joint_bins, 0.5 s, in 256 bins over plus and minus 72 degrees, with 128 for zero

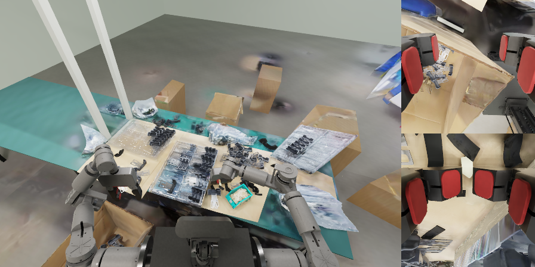R joints -1 95 -10 -57 -98 -73 57, 581 -155 4, 26 3 -97, -13 99 0, 2. L joints -148 -61 125 -111 -73 133 -66, 380 432 157, -1 -1 -100, 1 -100 1, 106. Camera -116 28 1238, 70 -2 -71, 0 -100 3

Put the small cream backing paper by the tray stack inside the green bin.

138 126 133 127 135 119 125 0 128 128 128 128 128 128 128 255
